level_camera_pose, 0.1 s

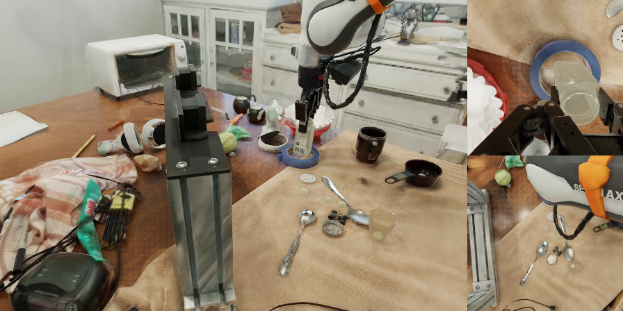R 196 362 762, 0 100 1, -53 1 -85, 42. Camera 474, 0 51 86, 100 0 0
R549591440500600501447501415042

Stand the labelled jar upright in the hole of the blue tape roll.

R549595441500600501446501416002
